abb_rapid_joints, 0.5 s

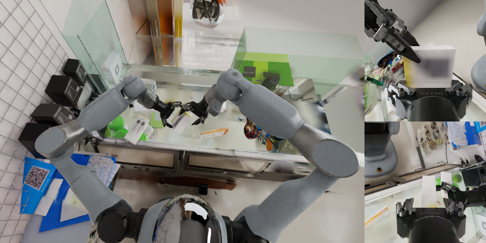R joints -112 -63 90 89 49 28 -63, 435 26 263, -7 51 -86, 30 83 46, 75. L joints 144 37 -110 -89 -47 -16 69, 464 43 194, -12 -76 -64, -71 52 -47, 100. Camera 43 18 1038, 44 3 -90, 9 -100 1
T_ROB_R: MoveAbsJ [-112.2,-62.9,89.5,89.4,49.2,28.4,-63.0], vmax, fine, tool0;
T_ROB_R: g_MoveTo 75.3;
T_ROB_L: MoveAbsJ [143.7,37.2,-109.8,-89.2,-47.1,-15.5,68.6], vmax, fine, tool0;
T_ROB_L: g_MoveTo 99.6;

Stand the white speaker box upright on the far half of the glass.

T_ROB_R: MoveAbsJ [-110.7,-58.9,91.1,84.9,54.3,29.7,-72.1], vmax, fine, tool0;
T_ROB_R: g_MoveTo 76.6;
T_ROB_L: MoveAbsJ [143.2,36.8,-108.5,-89.3,-47.9,-15.1,66.9], vmax, fine, tool0;
T_ROB_L: g_MoveTo 59.2;
